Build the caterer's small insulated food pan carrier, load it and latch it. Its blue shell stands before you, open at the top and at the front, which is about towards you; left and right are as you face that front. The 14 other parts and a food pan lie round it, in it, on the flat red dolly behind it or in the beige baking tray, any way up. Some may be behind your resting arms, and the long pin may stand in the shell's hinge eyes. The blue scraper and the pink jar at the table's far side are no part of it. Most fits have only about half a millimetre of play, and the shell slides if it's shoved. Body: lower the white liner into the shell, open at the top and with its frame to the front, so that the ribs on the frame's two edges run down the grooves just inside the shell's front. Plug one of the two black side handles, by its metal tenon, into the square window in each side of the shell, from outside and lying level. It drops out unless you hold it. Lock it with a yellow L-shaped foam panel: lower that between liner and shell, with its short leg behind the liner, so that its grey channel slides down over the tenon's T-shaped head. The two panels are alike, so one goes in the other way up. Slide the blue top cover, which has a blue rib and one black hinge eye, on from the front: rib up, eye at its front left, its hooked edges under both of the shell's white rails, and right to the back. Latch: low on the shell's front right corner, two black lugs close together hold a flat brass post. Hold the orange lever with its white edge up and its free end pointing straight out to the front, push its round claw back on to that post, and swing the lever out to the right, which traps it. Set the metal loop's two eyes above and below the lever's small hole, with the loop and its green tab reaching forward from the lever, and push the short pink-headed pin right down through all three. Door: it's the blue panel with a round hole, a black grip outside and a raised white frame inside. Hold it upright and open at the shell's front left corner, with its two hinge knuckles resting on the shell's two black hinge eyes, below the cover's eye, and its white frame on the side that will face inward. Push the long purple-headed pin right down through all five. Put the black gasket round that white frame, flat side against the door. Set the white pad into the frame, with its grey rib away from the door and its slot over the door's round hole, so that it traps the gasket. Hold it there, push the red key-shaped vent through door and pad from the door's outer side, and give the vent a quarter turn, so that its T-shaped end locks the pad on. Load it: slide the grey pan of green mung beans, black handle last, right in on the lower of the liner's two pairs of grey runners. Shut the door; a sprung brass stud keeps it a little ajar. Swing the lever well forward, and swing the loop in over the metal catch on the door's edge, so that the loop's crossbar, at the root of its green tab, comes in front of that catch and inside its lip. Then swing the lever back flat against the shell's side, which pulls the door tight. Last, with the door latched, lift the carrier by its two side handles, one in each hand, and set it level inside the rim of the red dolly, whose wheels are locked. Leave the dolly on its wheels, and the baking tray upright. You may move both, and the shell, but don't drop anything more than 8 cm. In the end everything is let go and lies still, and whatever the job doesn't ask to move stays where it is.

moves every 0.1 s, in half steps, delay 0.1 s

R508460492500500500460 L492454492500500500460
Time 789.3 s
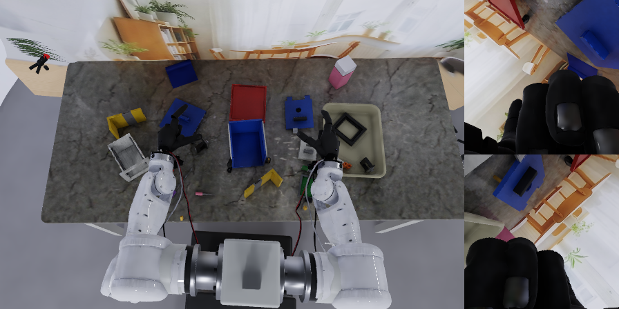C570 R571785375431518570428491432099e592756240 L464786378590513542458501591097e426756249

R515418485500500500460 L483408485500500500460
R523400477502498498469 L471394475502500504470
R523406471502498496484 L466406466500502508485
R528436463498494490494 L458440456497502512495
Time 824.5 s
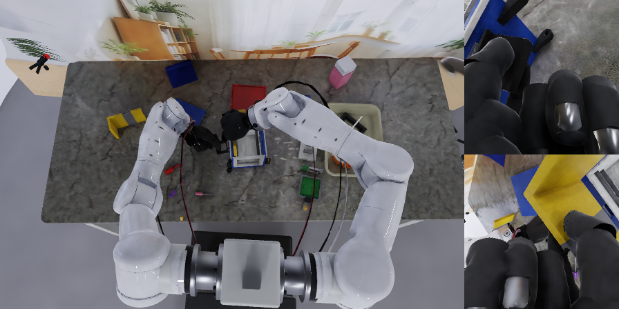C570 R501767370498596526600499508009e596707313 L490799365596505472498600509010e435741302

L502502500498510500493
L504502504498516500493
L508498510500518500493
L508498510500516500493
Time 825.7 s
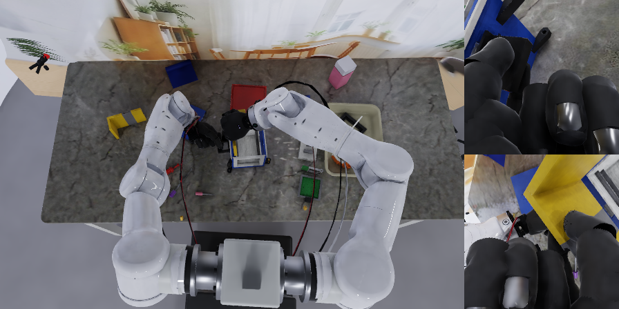C570 R501767371498596526600499508009e596707313 L491799366591505459498600509010e440734311

L506496500499500516493
L510496500499500516493
L510498500500500508493
L506500500
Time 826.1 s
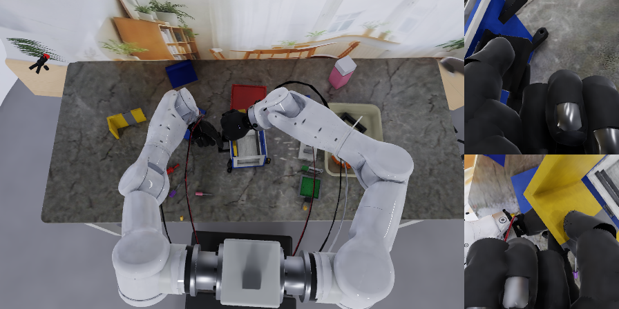C570 R501767371498596526600499508009e596707313 L492798367590515459487599508010e440734311

hold
hold
R504510502500502504495
R506520504500504508495
R510520500500504506495
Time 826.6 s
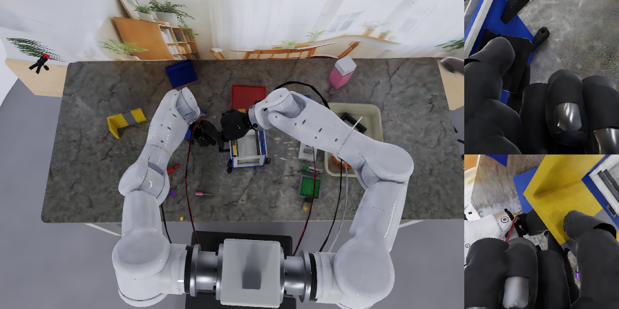C570 R501767371496596527600502507009e597708313 L492798367590515459487599508010e440734311

R506516500
R500514500
R500514500
R500514500
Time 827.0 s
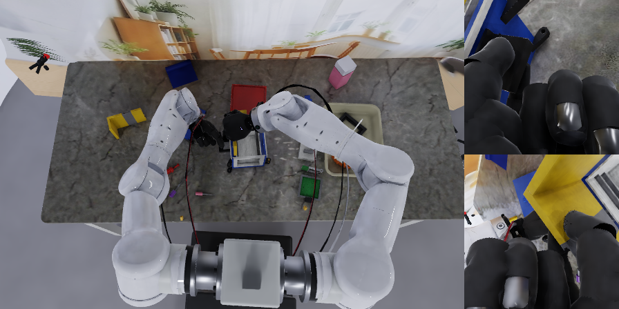C570 R502770372495596528600504506009e598709312 L492798367590515459487599508010e440734311

R500514500
R504516500
R504516500
R504516500
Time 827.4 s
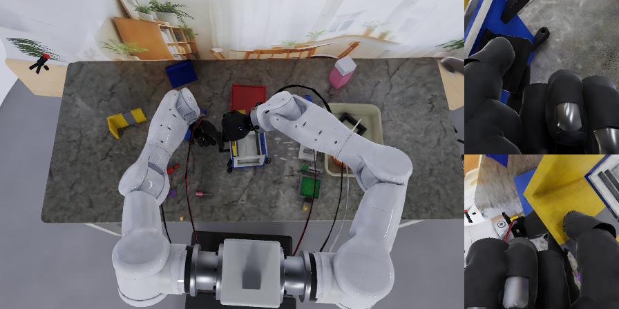C570 R501770372494596527600505506008e597710312 L492798367590515459487599508010e440734311

R506518500
R506520500
R508524502
R512530501
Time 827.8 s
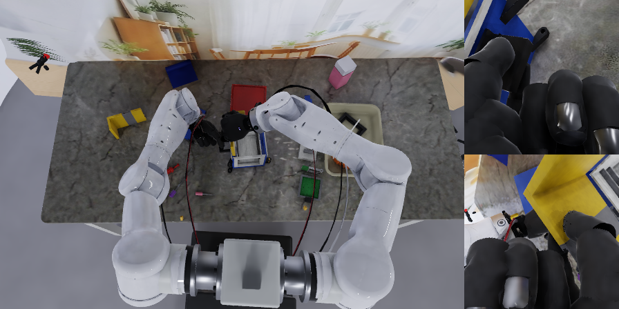C570 R500771371493596527600506507008e596710312 L493798367590515459487599508010e440734311

R514528501
R516526501
R518526503500504494495
R518526503500504494495
R518526503500502494495
R518526503498502494495
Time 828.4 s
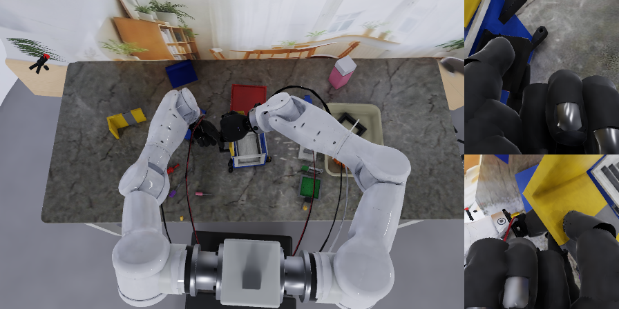C570 R499771371492596527600507507008e596710312 L493798367590515459487599508010e440734311

R518526503498504494495
R518526503500504494495
R518526503500504494495
R518526501500504494495
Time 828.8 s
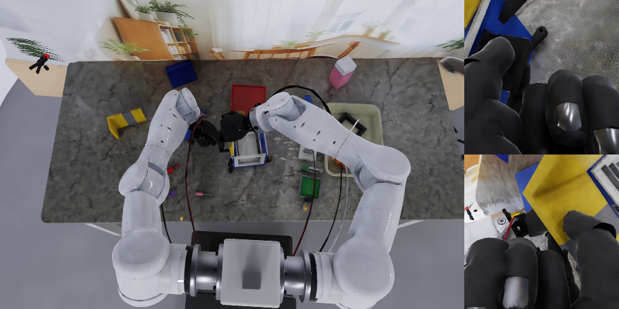C570 R499771371491596527599507507008e596710312 L493798367590515459487599508009e440734311

R518526501500504492495
R518526503500504492495
R518526503500502494495
R518526503500502494495
R518514503500504494495
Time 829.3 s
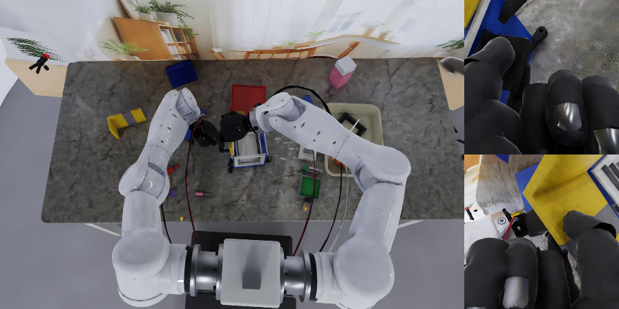C570 R499771371491596527599507507008e596710312 L493798366590515459487599508009e440734311

R518504503500504492495
R516494503500502494495
R514484507
R508488504
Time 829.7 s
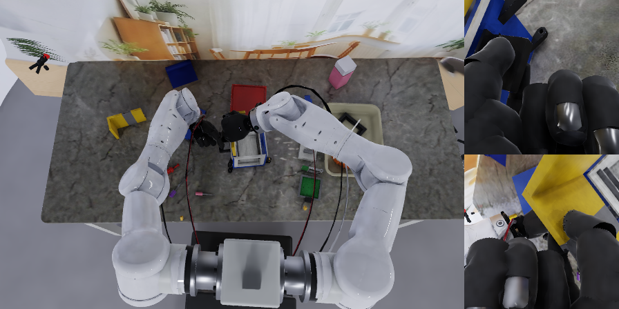C570 R501770371494596527600504506008e597710312 L492799366590515459487599508009e440734311

R500492500
hold
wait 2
R502504498494496506495
R504510496491490512495
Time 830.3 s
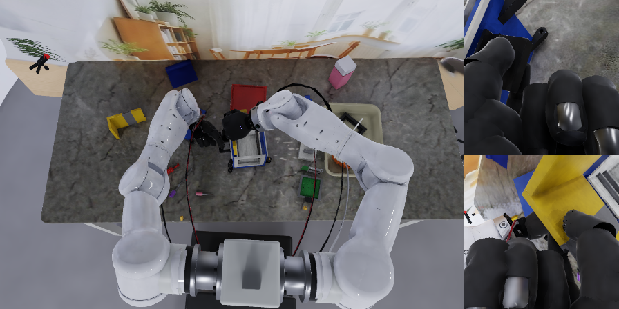C570 R502769371493596526600505507008e597709312 L492799366590515459487599508009e440734311

R508518504494494506495
R506520504
R500514500
R500514500
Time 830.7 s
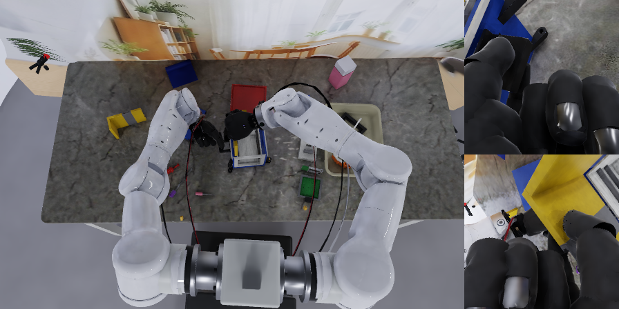C570 R502771372488597523599510510008e597710312 L492799366590515459487599508009e440734311

R500512500
R498508500
R496506500
R496506500
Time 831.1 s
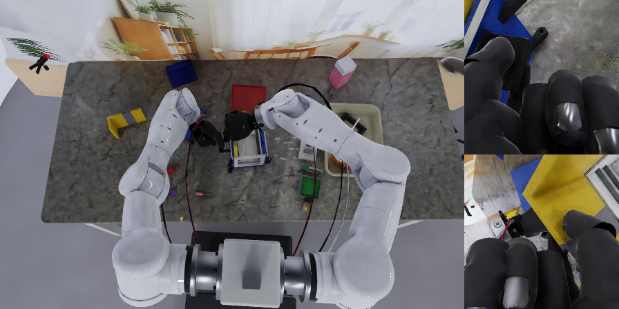C570 R502772372488597523599510510008e596710312 L492799366590515459487599508009e440734311

R498506500
R498506500
R500512500
R504516498
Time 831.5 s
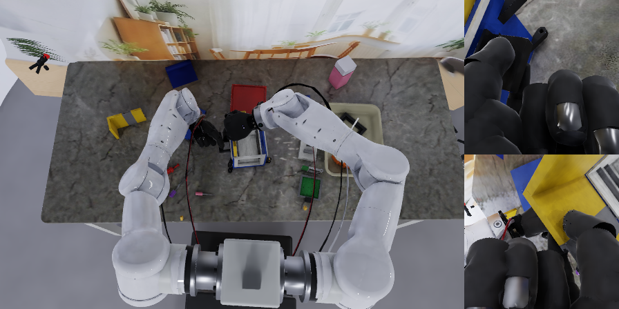C570 R501772372488597523599510510008e596710312 L492799366590515459487599508009e440734311

R504516498
R502510498
R502506500
R502506498
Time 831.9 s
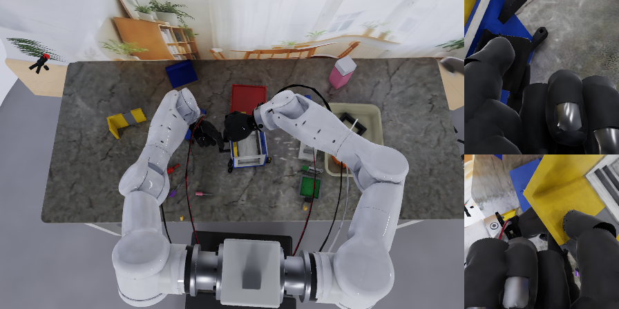C570 R502774372488597523599510510008e595711312 L492799366590515459487599508009e440734311

R502504498
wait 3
L504498500500502502494
L506500500500504504494
R500508500 L506500500
R498514500502500502495
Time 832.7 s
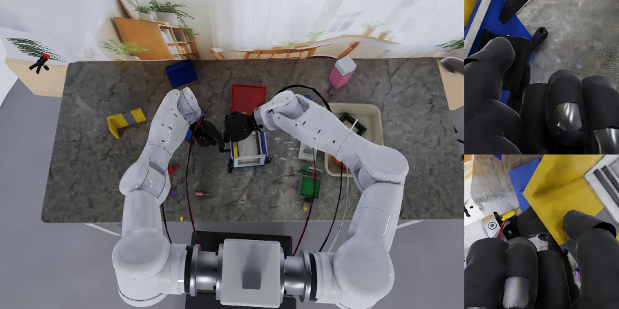C570 R502775372488597523599510510008e595711312 L493798366590516458486599508009e441733311

R498514500
R498510500
R498508502
R498508502 Le492492504
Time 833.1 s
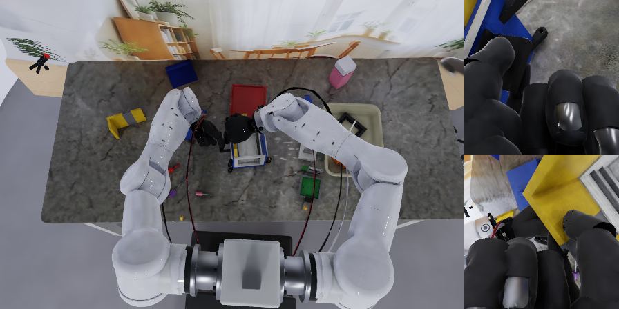C570 R502777372488596523599510510008e595712312 L493798367589517458486599508009e441733312

R498506500 Le490492504
R496506500
R496502500
hold
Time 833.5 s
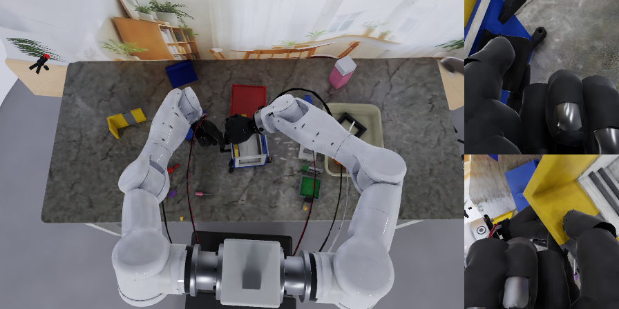C570 R502779372488596523599510510008e595713312 L493798366589517458485599509009e440732312

hold
hold
hold
hold
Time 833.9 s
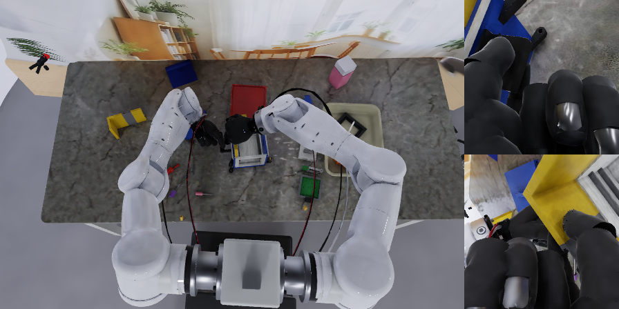C570 R502779372488596523599510510008e595713312 L493798366589516458486599508009e440732312

hold
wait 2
L500500502502500500515
L500500502502500500515
L500500500500500500508
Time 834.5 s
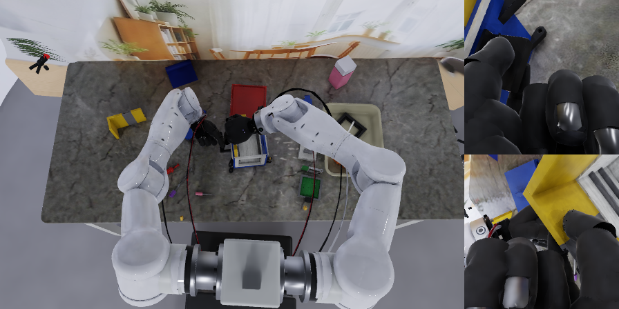C570 R502779372488596524599510510008e595713312 L493799367589517458485599509013e440732312

hold
hold
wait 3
L478496497
L456492496
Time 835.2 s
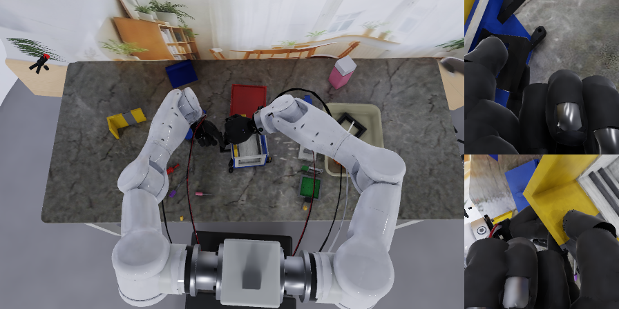C570 R502779372488596524599510510008e595713312 L493798366589517458485599509018e439732312

R500512500 L442494495
R500522500 L448496495
R502522500 L466498496
R504524500 L488500497
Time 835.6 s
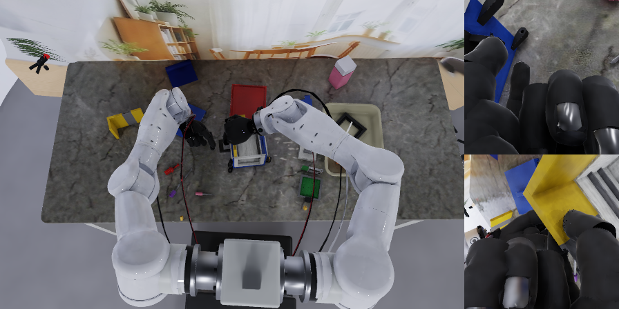C570 R501781372487596524599511510008e594714312 L483797366589517458485598509018e433732310

R504532500
R506534500 Le490490502
R506532500 Le488488505
R506526500 L492502502
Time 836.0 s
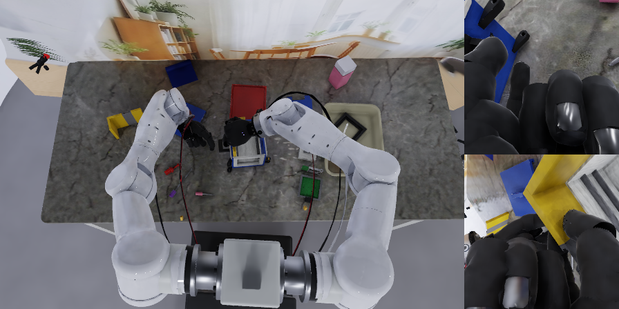C570 R501785372487596524599511510008e593716312 L483797365589516458486599509018e432731310

R506516500 L498498502
R506514500
R506516500
R506520500
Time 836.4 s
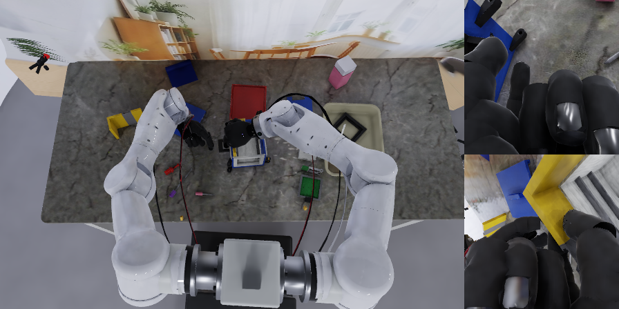C570 R501788372487596524599511510008e592717312 L482797365589517458485599509018e431731310

R504520500
R504514500
R506508500
R506504500
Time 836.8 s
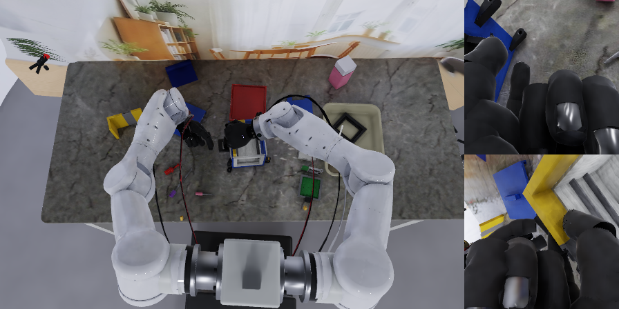C570 R501790372487596524599511510008e591718312 L482797365589517458485599509018e431730311

R506504500
R506504500
R506504500
R504504500
R504504500
R504504500
R504504500
R504504500
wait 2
R502502502500500500515
R502502502500500500515
R502500502500500500508
hold
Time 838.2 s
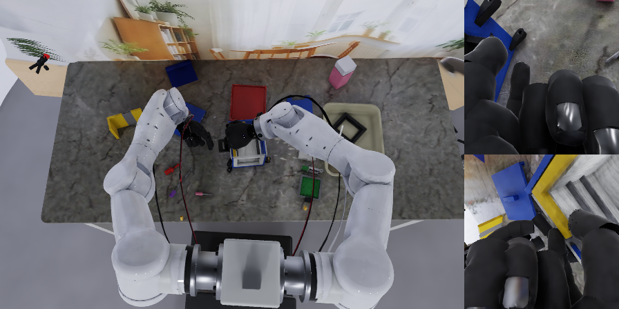C570 R502791372487596524599511510015e591718312 L482797365589517458486599509018e431730311

hold
hold
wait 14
R498478496 L472494509510504510507
R500456494 L445488521521510519507
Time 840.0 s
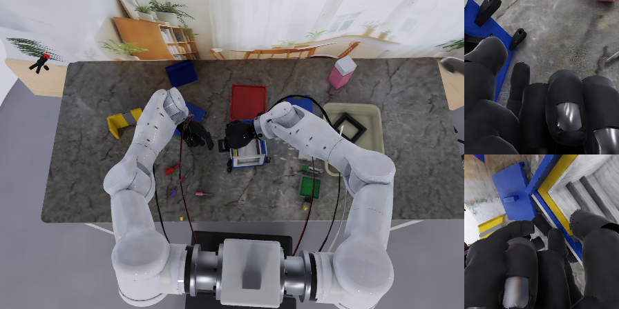C570 R503790372488596523599510510016e591717312 L481797366589519457484598510019e430730310

R496456498 L459490516517508513500
R494450502 L461488514517510513500
R496444498 L445488519523514521500
R494454500 L461490516517508515500
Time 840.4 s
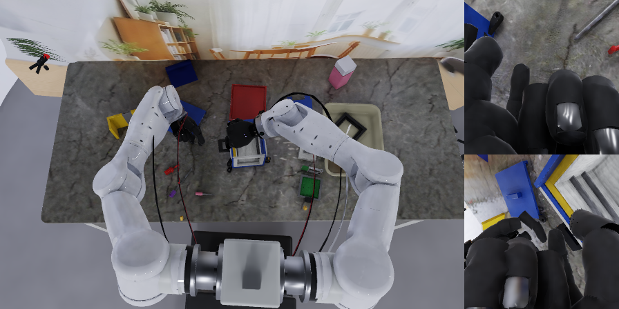C570 R504784370488597523599509510016e595715311 L471795369582535455474593525023e424727309

R520482497502512502500 L463488514517508513500
R546502492500526498500 L445488519521512521500
R534502490500518500500 L459490514515508515500
R531498488500518500500 L463488514517510513500
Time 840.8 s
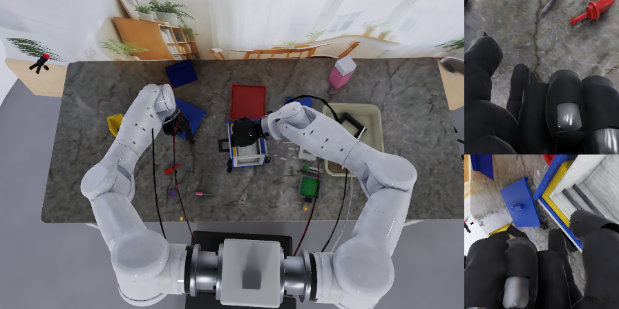C570 R510782370493597525600508499017e602714307 L461793373574550456465585539023e418724307

R546500492500528500500 L445488519523514519500e465476488
R534500492500518500500 L459490514515508513500e474480491
R532500490500518500500 L461490512515508515500
R544500494502526500500 L447488519523512521500
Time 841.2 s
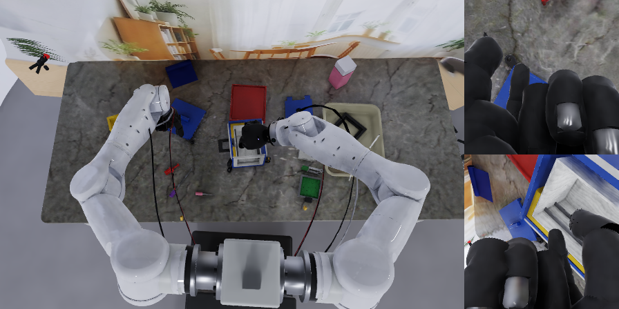C570 R519783369499597525598505483017e609715301 L452791376565563458459576551023e413721305

R532500492500518500500 L461490512517508513500
R532500490500518500500 L461492512515510513500
R546500494502526498500 L445494517521514521500
R534502494500518500500 L460496510515508515500
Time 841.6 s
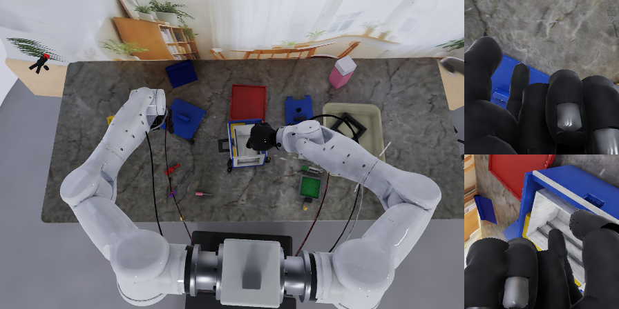C570 R528785367506597525594503467017e615716295 L442789380553576464455562564023e408719302

R532500492500518500500 L462500510515508513500
R548502494500528498500 L447502517523512521500
R532502494500518500500 L458504508515508515500
R530500495502518500500e515508473 L462506506513510513500
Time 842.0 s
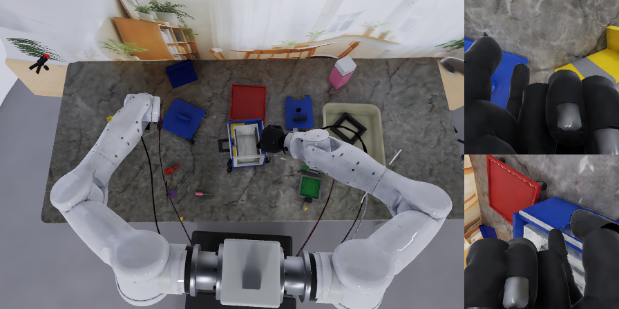C570 R538787366512597523588500452017e620716289 L432788384541587472453547575023e403717298

R546502494502528498500e518508467 L447506517521514521500
R532502492500518500500 L460506508513508513500
R532502494500518500500 L462508506513508513500
R548502496502528500500 L445506517523512521500
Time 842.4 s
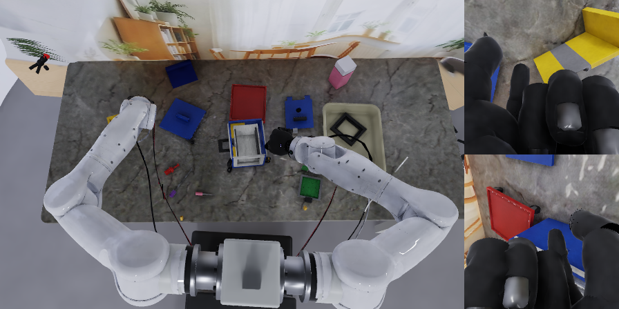C570 R546789364518596521579498439017e623717284 L423788387529593480454532583023e400716295

R532502496500518500500 L460508506513506513500
R532502494500518500500 L460510504513506513500
R548502496502528498500 L445506519523512521500
R534502494500520500500 L458510506513508513500
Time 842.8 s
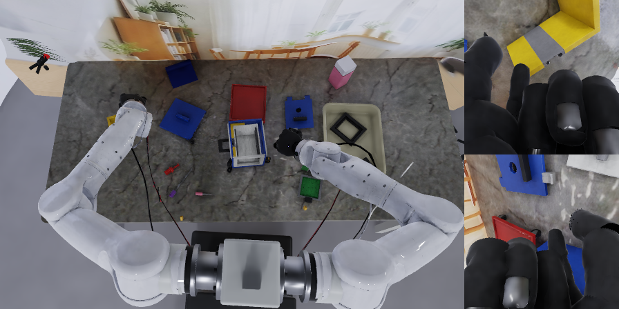C570 R556790363524596517567497426017e625716281 L414788391516598493458514590023e398716291

R530502495500518500500 L460512504511506513500
R546504498502528498500 L443506517521512521500
R532502498502518500500 L454510506513506515500
R532502496500518500500 L454512504513506513500
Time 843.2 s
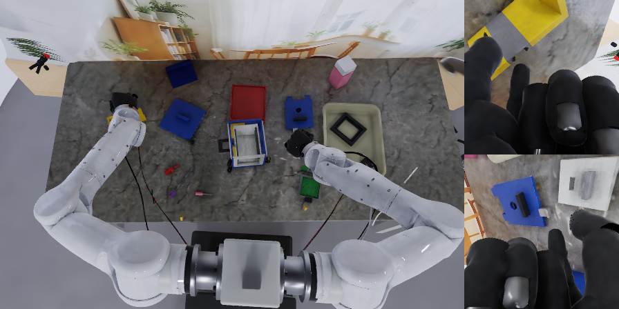C570 R565792362529595513554495416017e627716277 L404789394505600504463498593023e396716288

R548504496502528498500 L445506519523512521500
R532502498502518498500 L452510504513506515500
R526504497500516500500 L484512495
R536504500500524500500 L500504498e502510496
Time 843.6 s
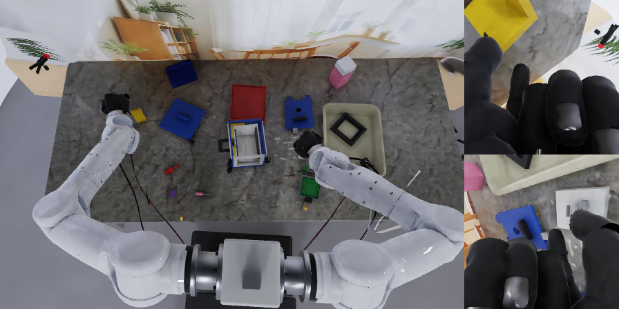C570 R574794361533594508541494409017e628715275 L396790396495599515469484594023e395717286

R544508500502532498500
R542508504502534496500 L504504498
R536512502500534496500 L504502500
R534510506502536498500
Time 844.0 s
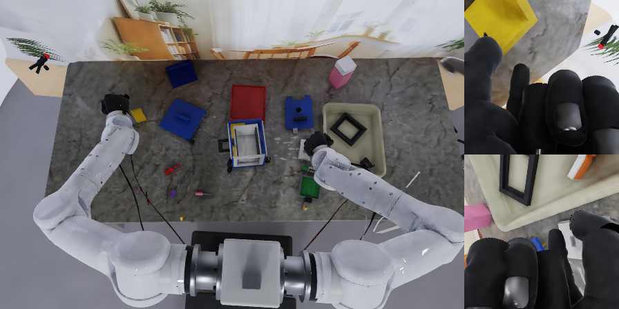C570 R584796360537593500519493402017e627717275 L395790396495599514469485594023e395717285

R530510507502536498500e482530509
R528510509500534496500e481530511
R526512507500532498500
R528510509502532498500
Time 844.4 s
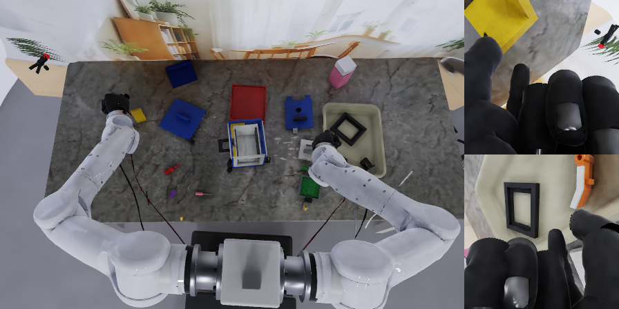C570 R592799360540591490493492401017e624722277 L396790396495599515469485594023e395718285

R530510509502534498500
R529510511502534498500
R529508511502532496500
R531508513504532496500
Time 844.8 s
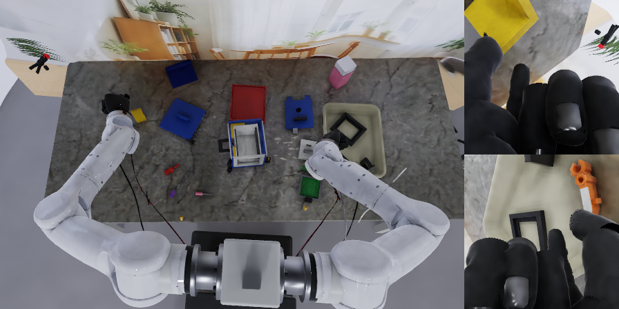C570 R599802360539590480469492405017e620725280 L396790396495599515469485594023e395718285

R531508513504534498500
R531508511502534498500
R531506513502534496500
R531508513502534496500
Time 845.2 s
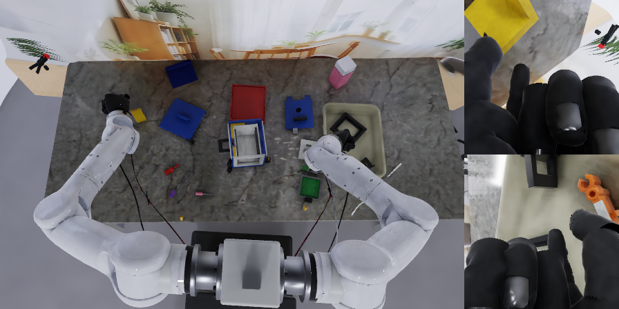C570 R607804360537588471447494416017e616728284 L396790396495599515469485594023e395718285

R531508513504534496500
R531508511504534496500
R514504509502520500500
R513502511502516500500
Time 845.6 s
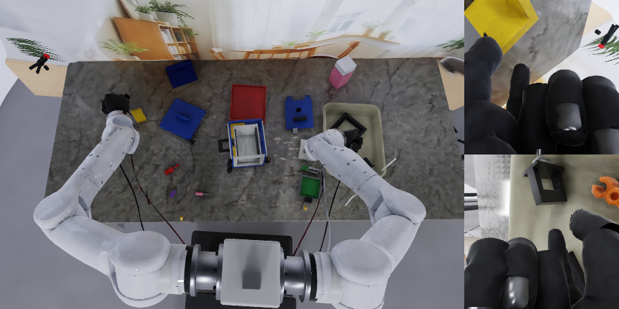C570 R614807361533587463429497430017e610731289 L396790396495599515469485594023e395718285

R516504509502520500500
R518504509502522498500
R506502510502514500500
R502500510504510500500
